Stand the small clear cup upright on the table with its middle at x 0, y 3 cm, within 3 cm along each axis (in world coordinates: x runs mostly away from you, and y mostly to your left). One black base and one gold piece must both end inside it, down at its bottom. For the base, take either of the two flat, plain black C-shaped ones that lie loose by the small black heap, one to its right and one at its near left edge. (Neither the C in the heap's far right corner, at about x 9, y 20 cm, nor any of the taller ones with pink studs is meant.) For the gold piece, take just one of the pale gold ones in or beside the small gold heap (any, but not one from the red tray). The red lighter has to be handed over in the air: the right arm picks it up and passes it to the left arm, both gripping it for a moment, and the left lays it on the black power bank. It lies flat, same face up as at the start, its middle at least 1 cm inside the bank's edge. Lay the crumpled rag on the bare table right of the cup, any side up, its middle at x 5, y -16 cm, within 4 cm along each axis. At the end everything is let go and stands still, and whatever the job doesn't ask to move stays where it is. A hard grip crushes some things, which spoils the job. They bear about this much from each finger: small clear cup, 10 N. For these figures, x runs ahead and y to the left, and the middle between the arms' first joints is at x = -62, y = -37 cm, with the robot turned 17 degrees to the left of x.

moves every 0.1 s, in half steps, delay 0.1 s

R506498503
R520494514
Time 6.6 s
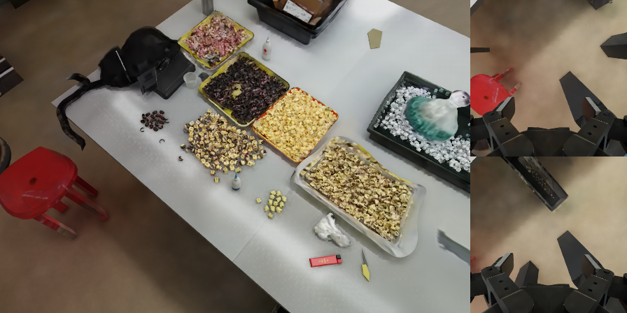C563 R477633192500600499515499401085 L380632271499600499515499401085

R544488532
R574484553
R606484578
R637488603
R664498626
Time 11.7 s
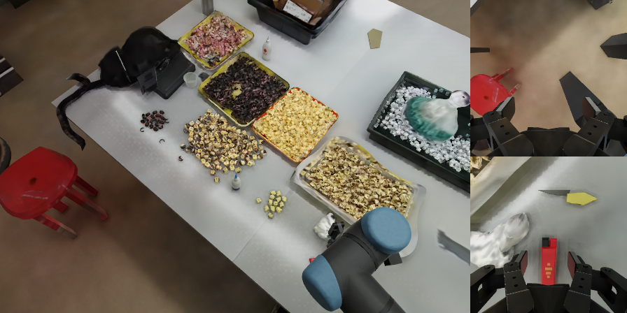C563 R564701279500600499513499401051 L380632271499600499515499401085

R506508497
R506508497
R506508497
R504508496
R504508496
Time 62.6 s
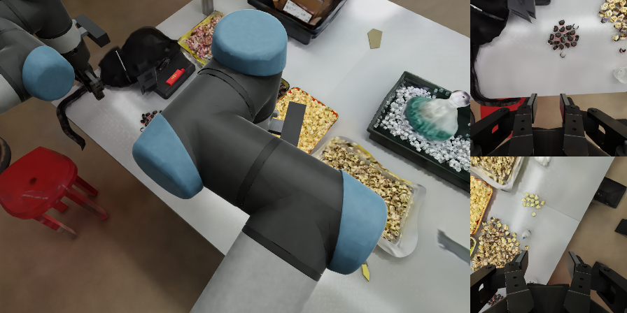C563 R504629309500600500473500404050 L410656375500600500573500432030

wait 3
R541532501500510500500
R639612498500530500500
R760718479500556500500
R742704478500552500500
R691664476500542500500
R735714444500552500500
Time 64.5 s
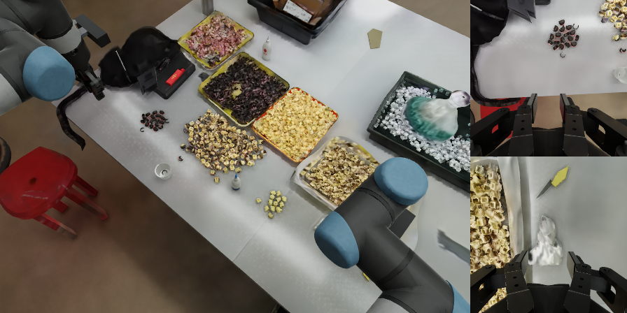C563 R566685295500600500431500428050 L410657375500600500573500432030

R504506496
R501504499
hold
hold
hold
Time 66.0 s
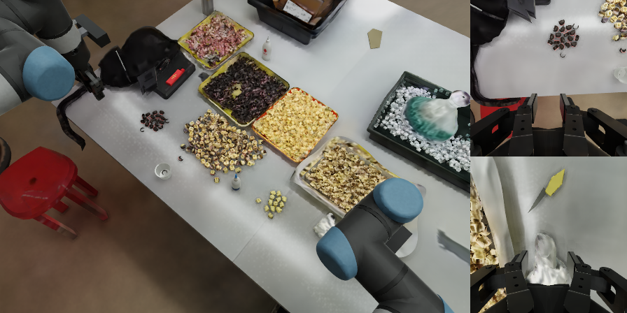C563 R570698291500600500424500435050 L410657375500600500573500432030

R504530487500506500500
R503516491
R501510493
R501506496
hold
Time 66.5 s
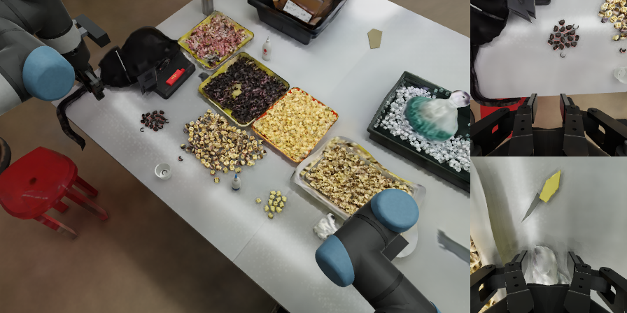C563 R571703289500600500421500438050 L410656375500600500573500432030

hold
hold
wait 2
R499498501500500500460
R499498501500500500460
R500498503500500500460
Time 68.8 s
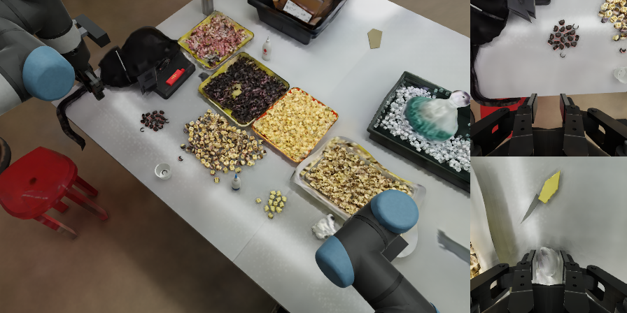C563 R571704289500600500421500439029 L410656375500600500573500432030

R448420505
R414404508
R387396510
R369392509
R357390509
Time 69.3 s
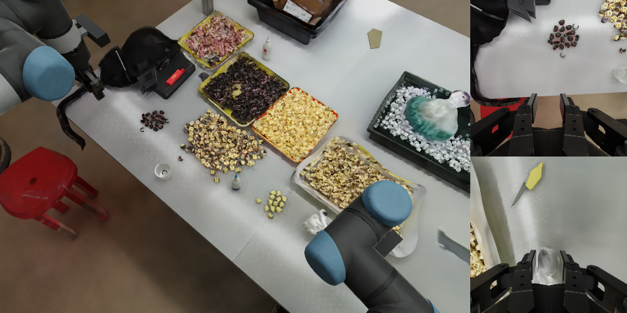C563 R564695290499600500421499439029 L410656375500600500573500432030

R390414507
R387414507
R383412509
R377410509
R374408509
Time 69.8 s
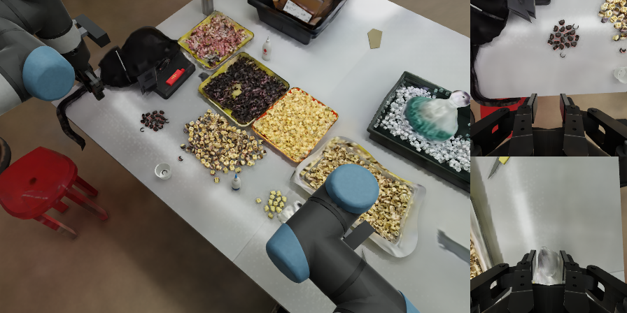C563 R543681291499600500421499439029 L410656375500600500573500432030

R395420507
R417434505
R441452504
R462464502
R476474502
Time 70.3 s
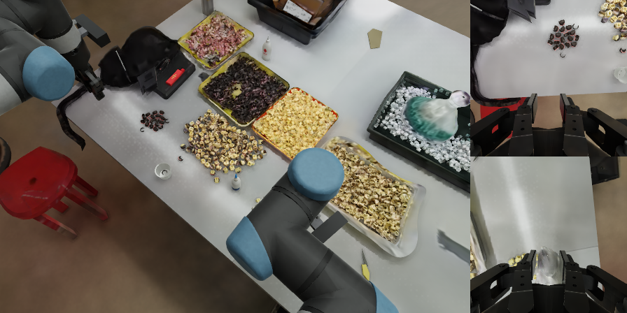C563 R528671292500600500421500439029 L410656375500600500573500432030

R486480500
R492484500
R496488499
R497488500
R499490499
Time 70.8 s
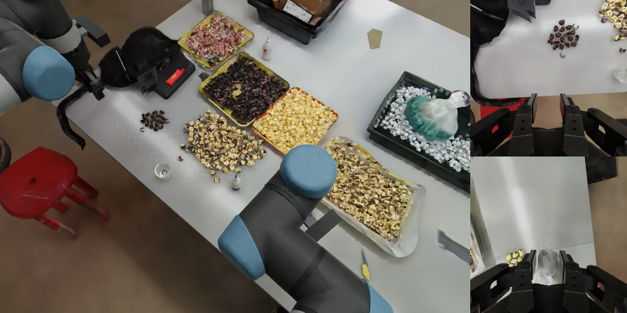C563 R526670292500600500421500439029 L410656375500600500573500432030

R500490500
R500492500
R500496500
hold
hold
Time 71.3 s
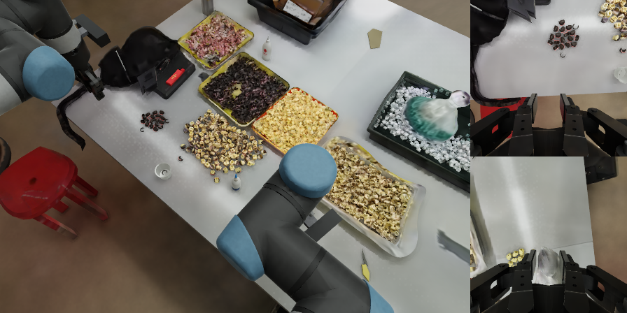C563 R525668292500600500421500439029 L410656375500600500573500432030

R483522509
R435576529
R373642550
R314700556
R338676546
R325682534
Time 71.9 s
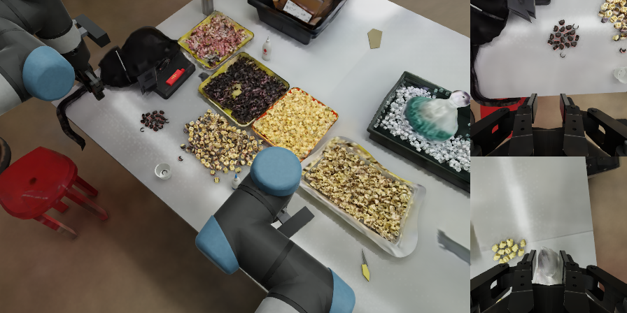C563 R513681297500600501421501439029 L410656375500600500573500432030

R352652518
R391614509
R428578502
R460548501
R479530499
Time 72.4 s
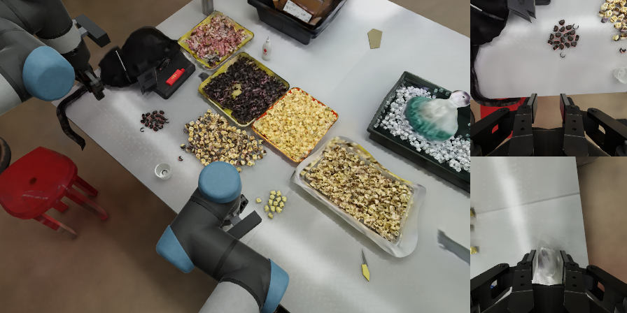C563 R494699301500600501421501439029 L410656375500600500573500432030

R491520497
R500510497
R504502499
R508496500
R508494500
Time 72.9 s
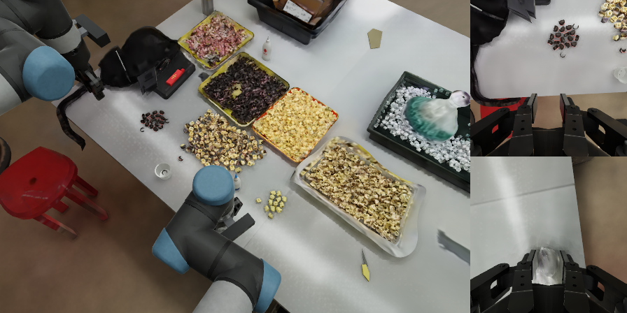C563 R491703301500600500421500439029 L410656375500600500573500432030

R508492500
R507494501
R506494500
R503496500
hold
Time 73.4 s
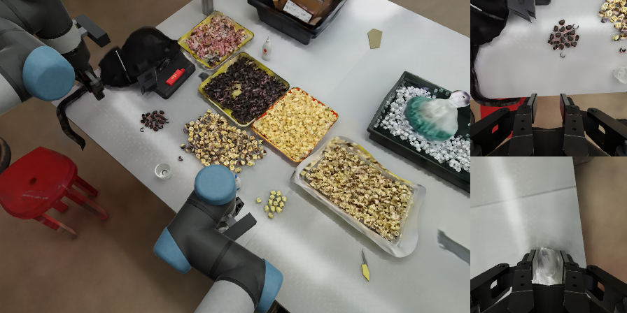C563 R492703301500600500421500439029 L410656375500600500573500432030

hold
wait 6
R499498501500500500514
R499498501500500500513
R499498501500500500514
R499498501500500500514
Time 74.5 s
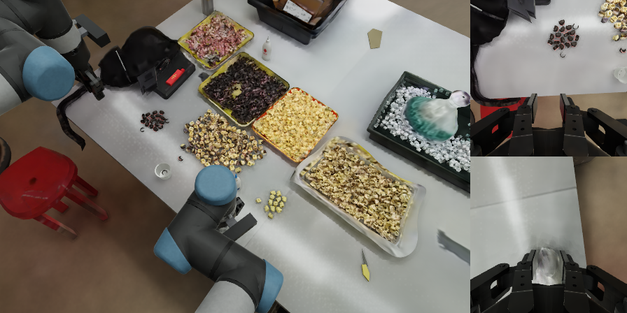C563 R492703301500600500421500439029 L410656375500600500573500432030

R499498501500500500513
hold
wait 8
R503486500
R503470500
R516450510500492500500
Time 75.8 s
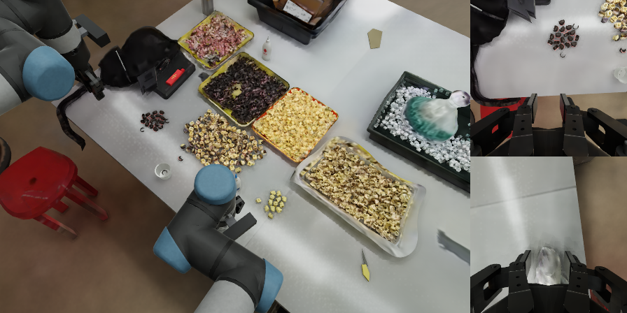C563 R492702301500600500421500439042 L410656375500600500573500432030

R529436519500482500500
R550428535500468500500
R569424544500458500500
R583424553500450500500
R591428558499446501500
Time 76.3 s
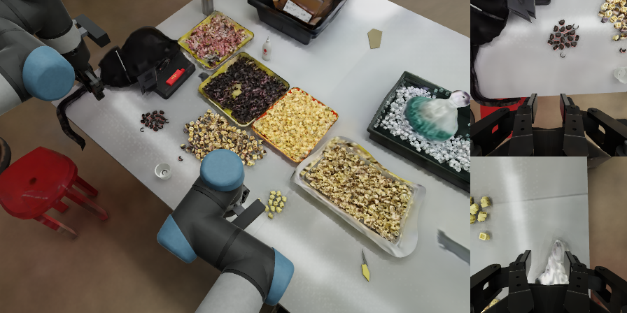C563 R496692305500600501429501430042 L410656375500600500573500432030

R590436557497446500500
R587442554497448500500
R573456543497456500500
R557470533499466501500
R541484521499476501500
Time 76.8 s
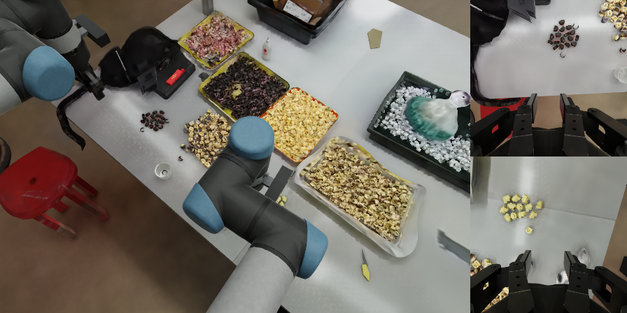C563 R509681314500600500450501414042 L410656375500600500573500432030

R528494514499484501500
R518502507499490501500
R514506503
R508510500
R507512498
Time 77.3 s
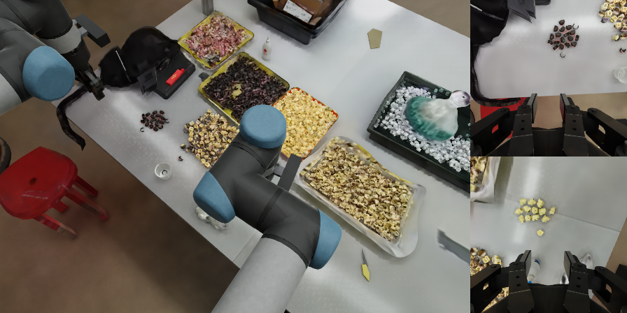C563 R513678316500600501457501410042 L410656375500600500573500432030

R506512497
R506514497
R503512497
R503510497
R501506499
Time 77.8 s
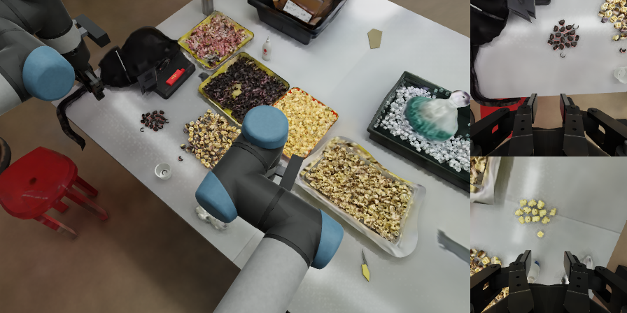C563 R513679316500600500458500409042 L410656375500600500573500432030

hold
hold
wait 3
R509548508
R523640519
R529688522
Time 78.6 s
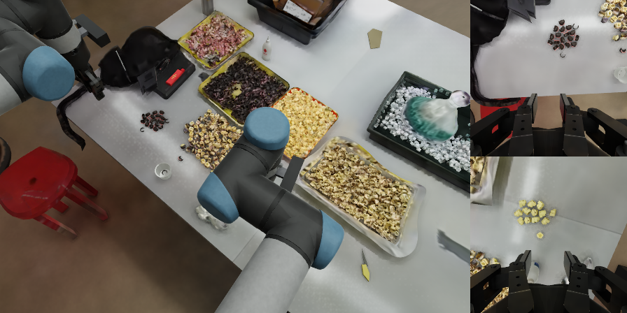C563 R514680316500600500458500409042 L410656375500600500573500432030

R526668517
R517622511
R510572504
R504538501
R503520500
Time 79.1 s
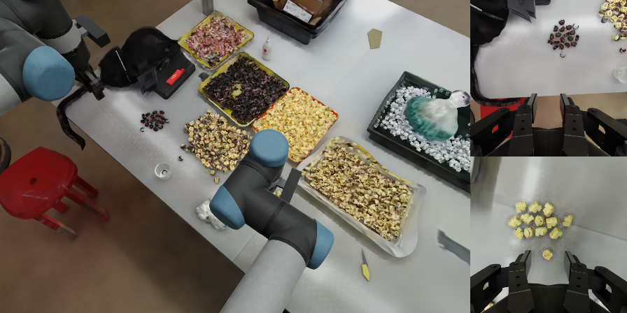C563 R517701319500600500458500409042 L410656375500600500573500432030

R501510499
R501506499
hold
hold
hold
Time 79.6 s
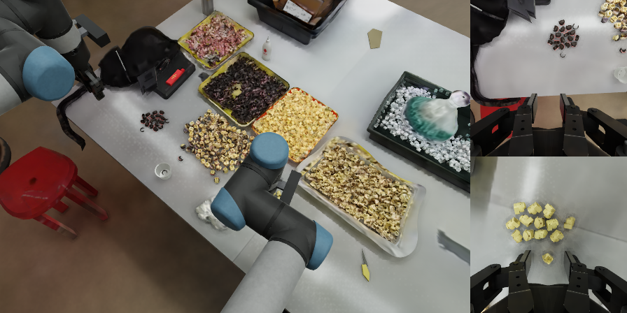C563 R517704319500600500458500409042 L410656375500600500573500432030

hold
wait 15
R499496501500500500460
R499496501500500500460
R500496500500500500460
R500498500
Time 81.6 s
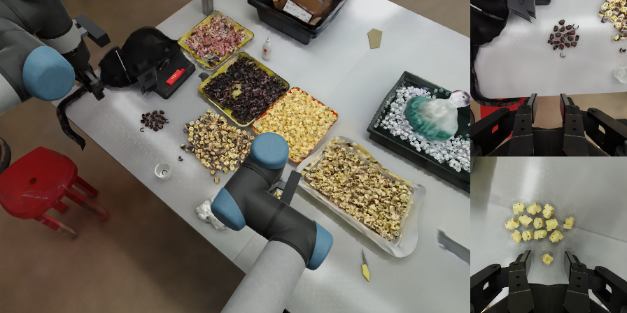C563 R517704318500600500458500409042 L410656375500600500573500432030

R500498500500500500467
R500500500500500500482
R499500501500500500487
R500500500500500500487
R500500500500500500487
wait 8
R497484500
R497468500
R472448492
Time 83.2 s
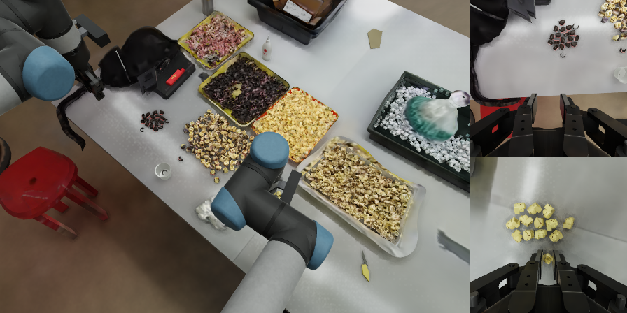C563 R517703318500600500458500409013 L410656375500600500573500432030

R449430484
R416418474
R389412465
R372408459
R362406455
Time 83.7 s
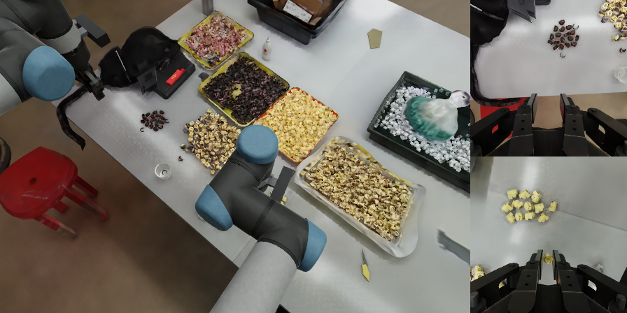C563 R511694316500600500458500409013 L410656375500600500573500432030

R365410455
R369414457
R395432465
R416448471
R442466480
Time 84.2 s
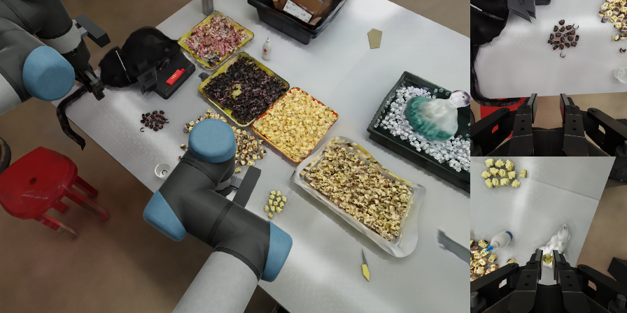C563 R490679310500600500458500409013 L410656375500600500573500432030

R460478486
R474488492
R483492495
R490498496
R491500497
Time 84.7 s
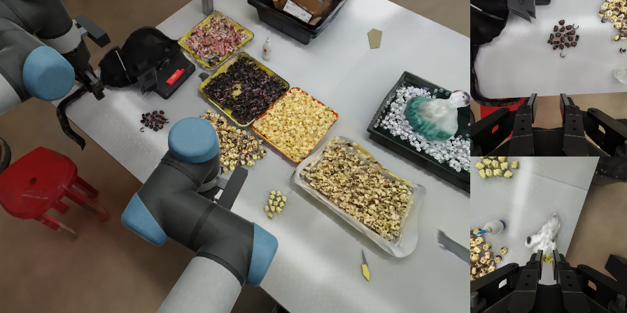C563 R484675308500600500458500409013 L410656375500600500573500432030

R494502497
R496502499
R496502499
hold
R483512520
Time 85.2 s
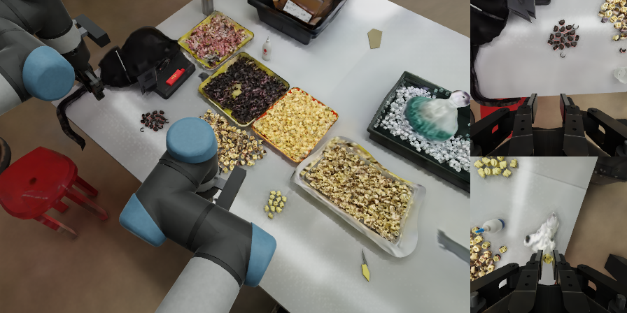C563 R484675307500600500458500409013 L410656375500600500573500432030

R442536572
R380574632500502500490
R320612679
R342600654
R324610650500504500490
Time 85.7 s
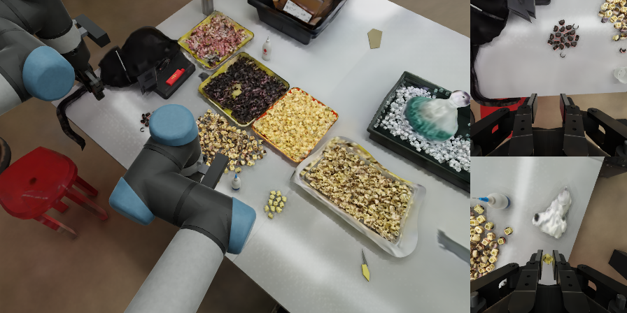C563 R472681320500600500457500410013 L410656375500600500573500432030

R347596617
R387574582
R426552551
R459534527
R482522513
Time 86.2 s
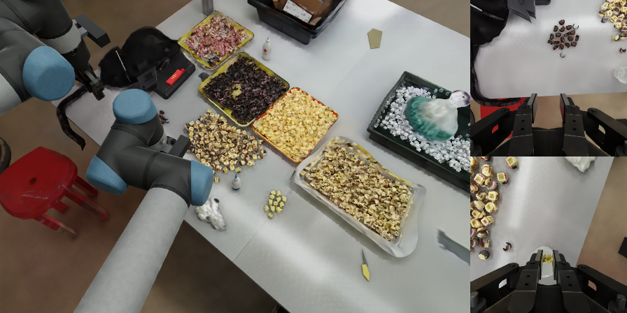C563 R452693336500600500456500410013 L410656375500600500573500432030

R493516507
R499512504
R500510503
R501508501
R501504499
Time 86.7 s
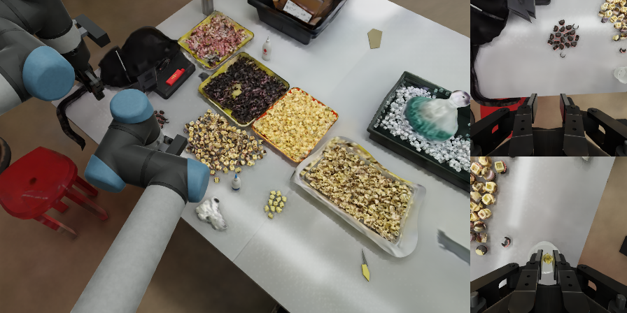C563 R450695338500600500456500410013 L410656375500600500573500432030

hold
hold
hold
R501498499500500500517
R501496499500500500517
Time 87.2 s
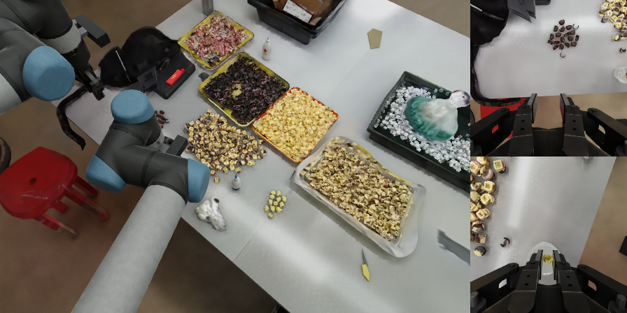C563 R450695338500600500456500410013 L410656375500600500573500432030

R501496501500500500517
R501496501500500500517
R503478500500500500514
R503462497
R517440474
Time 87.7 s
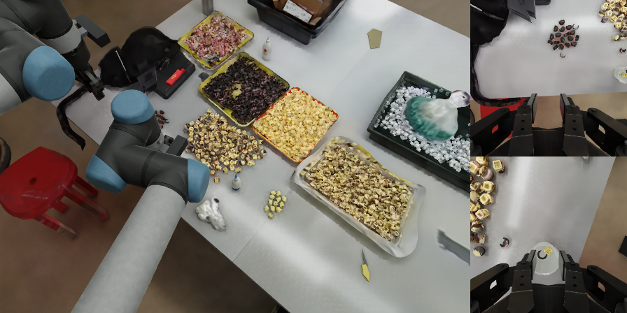C563 R450695337500600499456499410030 L410656375500600500573500432030

R532422453
R550408423
R564400400
R568400390
R569402389
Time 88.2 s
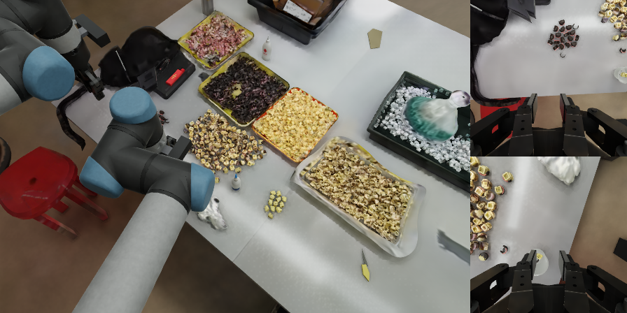C563 R454686331500600499456499410030 L410656375500600500573500432030

R558420406
R546436424
R532456447
R522468466
R514478480
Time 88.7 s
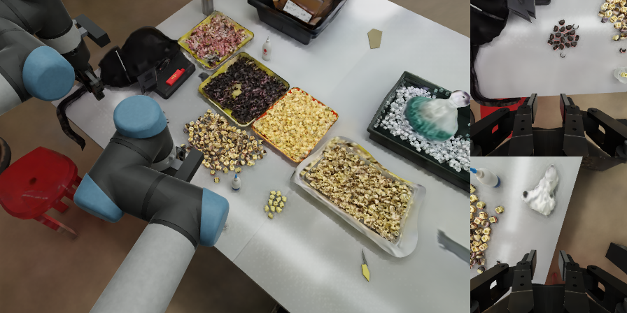C563 R463673316500600499456499410030 L410656375500600500573500432030

R510486487
R506490491
R504494496
R503494497
R501496499
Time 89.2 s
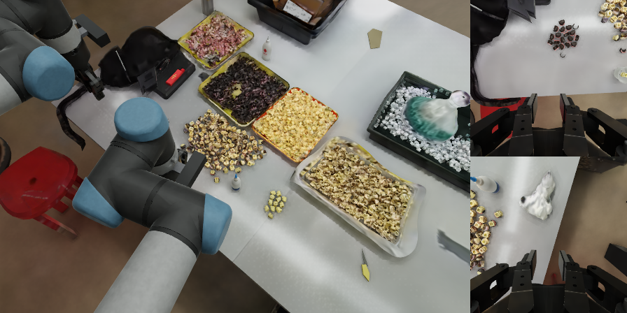C563 R464672314500600499456499410030 L410656375500600500573500432030

R501496499
R500496500
hold
hold
hold
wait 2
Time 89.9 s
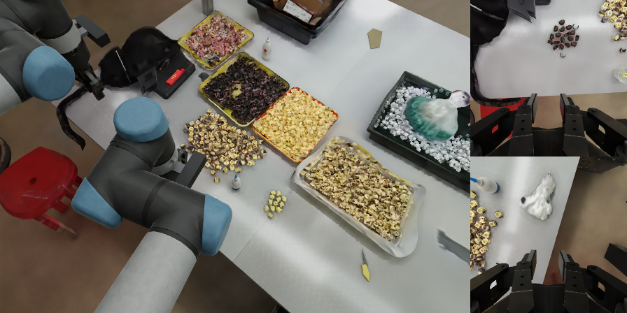C563 R464671314500600500456500410030 L410656375500600500573500432030

hold
hold
hold
hold
hold
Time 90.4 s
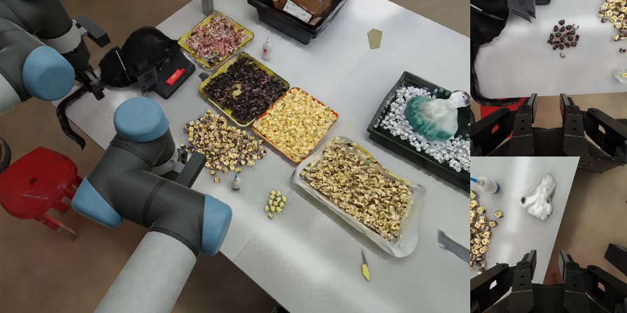C563 R464671314500600500456500410030 L410656375500600500573500432030

hold
hold
hold
hold
hold
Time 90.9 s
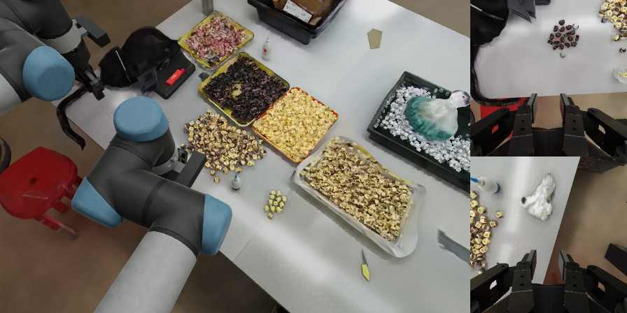C563 R464671314500600500456500410030 L410656375500600500573500432030

done
